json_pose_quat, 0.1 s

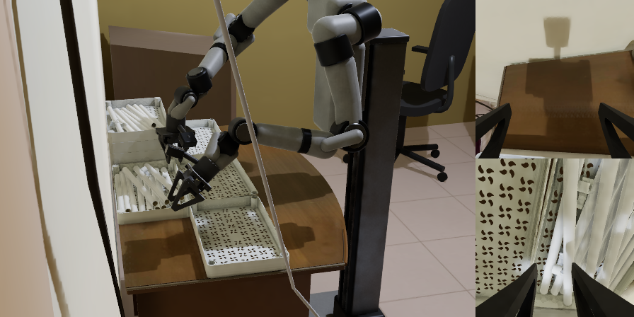R 510 -43 103, 8 2 -100, 96 27 9, 34. L 551 279 128, 75 13 -65, -1 -98 -20, 89. Base. Camera 705 1660 834, -20 -90 -39, -98 22 0
{"right": {"position": [0.510, -0.043, 0.103], "rotation": [0.026, 0.605, 0.795, 0.035], "gripper": 0.034}, "left": {"position": [0.551, 0.279, 0.128], "rotation": [0.091, -0.908, 0.048, -0.406], "gripper": 0.089}, "base": [0.000, 0.000, 0.000]}

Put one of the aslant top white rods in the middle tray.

{"right": {"gripper": 0.035}, "left": {"rotation": [0.092, -0.908, 0.047, -0.406]}, "base": [0.010, 0.002, 0.000]}
